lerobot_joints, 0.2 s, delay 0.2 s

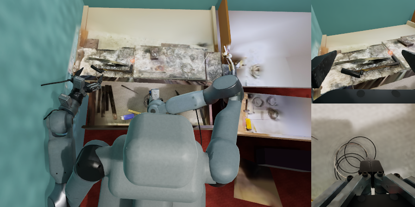R joints 13 76 -92 103 129 16 64, 409 32 -177, 47 7 -88, 13 -99 -1, 1. L joints 99 -64 -73 -135 -39 34 26, 419 331 160, 94 -26 -24, -26 -96 0, 101. Camera -20 13 1109, 30 1 -95, 7 -100 1
{"right_j1.pos": 12.7, "right_j2.pos": 75.7, "right_j3.pos": -92.3, "right_j4.pos": 102.9, "right_j5.pos": 129.2, "right_j6.pos": 15.8, "right_j7.pos": 64.0, "right_grip.pos": 1, "left_j1.pos": 99.1, "left_j2.pos": -63.6, "left_j3.pos": -73.2, "left_j4.pos": -135.0, "left_j5.pos": -38.9, "left_j6.pos": 33.9, "left_j7.pos": 25.6, "left_grip.pos": 100}

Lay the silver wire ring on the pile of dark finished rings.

{"right_j1.pos": 10.3, "right_j2.pos": 75.2, "right_j3.pos": -91.2, "right_j4.pos": 101.6, "right_j5.pos": 127.0, "right_j6.pos": 14.6, "right_j7.pos": 64.3, "right_grip.pos": 0, "left_j1.pos": 99.1, "left_j2.pos": -63.6, "left_j3.pos": -73.2, "left_j4.pos": -135.0, "left_j5.pos": -38.9, "left_j6.pos": 33.9, "left_j7.pos": 25.6, "left_grip.pos": 100}
